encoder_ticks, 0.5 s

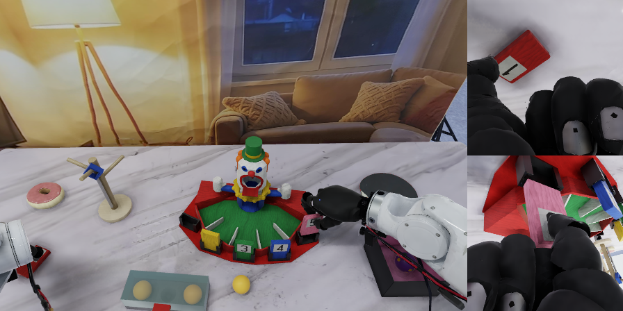R joints -66 -39 45 -83 -32 -26 6, 486 -184 102, -6 46 -88, -98 -19 -3, 8, tips -48 -119 188, -38 -134 192, -50 -116 104, -25 -109 113, -14 -106 107. L joints 93 -51 -86 -91 67 41 -46, 420 496 54, 16 -6 -99, 35 94 0, 56, tips -35 104 213, -20 166 217, -23 116 122, -2 109 119, 11 106 111. Camera 82 -8 695, 72 1 -69, 0 -100 -1
1293,1610,2555,1108,1687,1757,2115,8,-48,-119,188,-38,-134,192,-50,-116,104,-25,-109,113,-14,-106,107,3106,1466,1066,1010,2813,2511,1522,56,-35,104,213,-20,166,217,-23,116,122,-2,109,119,11,106,111

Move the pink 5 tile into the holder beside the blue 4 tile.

1290,1604,2552,1117,1677,1755,2105,0,-48,-119,188,-38,-134,192,-50,-116,104,-25,-109,113,-14,-106,107,3106,1466,1066,1010,2813,2511,1522,59,-34,104,213,-20,165,217,-23,116,122,-2,109,119,11,106,111
